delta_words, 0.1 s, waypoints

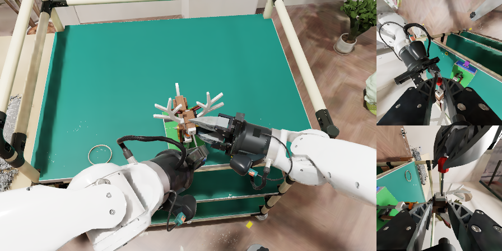R 12 558 330, -95 0 30, 1 -100 4, 31. L 21 546 255, 48 65 59, -69 70 -20, 12. Camera 746, 1 86 51, 100 -1 0

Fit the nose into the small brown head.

R down 1 tipaway 0 close 31 L left 1 away 3 tipaway 0 close 12
